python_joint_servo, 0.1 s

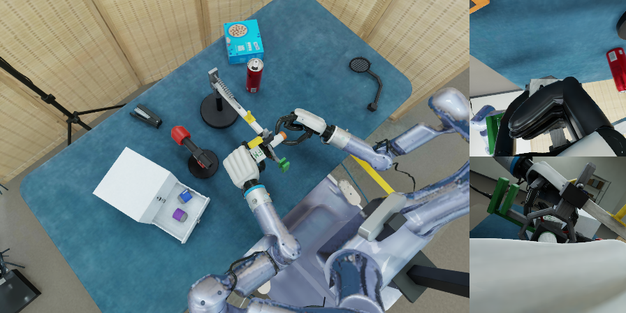R joints 25 -106 14 -89 96 -70 -174, 376 -38 163, 8 100 -5, 93 -6 37, 25, tips -22 95 112, -42 114 138, -31 76 72, -48 78 65, -63 79 55. L joints -48 -91 -15 -119 37 78 34, 382 54 155, 5 -81 -58, 99 -5 14, 45, tips 12 90 121, 31 125 141, 29 79 84, 44 75 72, 59 76 62. Camera 242 261 920, 22 -19 -96, -65 -76 0
right.servo_j([0.443, -1.847, 0.251, -1.557, 1.675, -1.227, -3.032])
right.gripper.move(0.025)
right.move_thumb(-0.022, 0.095, 0.112)
right.move_index(-0.042, 0.114, 0.138)
right.move_middle(-0.031, 0.076, 0.072)
right.move_ring(-0.048, 0.078, 0.065)
right.move_little(-0.063, 0.079, 0.055)
left.servo_j([-0.832, -1.588, -0.265, -2.074, 0.639, 1.368, 0.587])
left.gripper.move(0.045)
left.move_thumb(0.012, 0.090, 0.121)
left.move_index(0.031, 0.125, 0.141)
left.move_middle(0.029, 0.079, 0.084)
left.move_ring(0.044, 0.075, 0.072)
left.move_little(0.059, 0.076, 0.062)

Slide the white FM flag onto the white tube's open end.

right.gripper.move(0.000)
right.move_thumb(-0.023, 0.094, 0.112)
left.servo_j([-0.841, -1.599, -0.271, -2.076, 0.629, 1.381, 0.598])
left.gripper.move(0.000)
left.move_middle(0.028, 0.079, 0.084)
